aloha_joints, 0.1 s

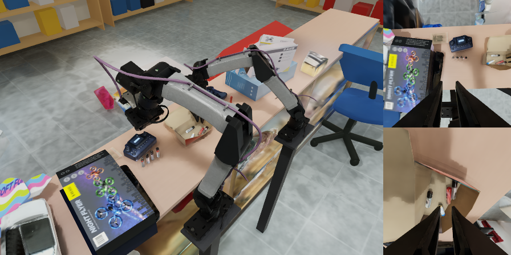R joints 39 134 116 -74 -9 113, 327 -6 68, -13 10 -99, -95 -29 10, 19. L joints 12 75 90 -80 6 12, 273 352 294, 44 -1 -90, -2 -100 0, 23. Camera -289 714 857, 51 -55 -66, -73 -68 0
[0.218, 1.308, 1.564, -1.388, 0.105, 0.217, 0.26, 0.686, 2.337, 2.021, -1.293, -0.161, 1.966, 0.21]

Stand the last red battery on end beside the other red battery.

[0.218, 1.308, 1.564, -1.388, 0.105, 0.217, 0.25, 0.686, 2.335, 1.967, -1.241, -0.161, 1.966, 0.21]
